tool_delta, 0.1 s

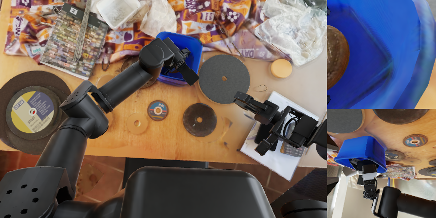R 262 669 153, -76 30 57, -29 -95 11, 40. L 58 836 347, 15 97 21, -74 25 -62, 106. Camera 849, 0 99 17, 100 0 0

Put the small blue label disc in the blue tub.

R500500500500500500499 L500496478500500500501
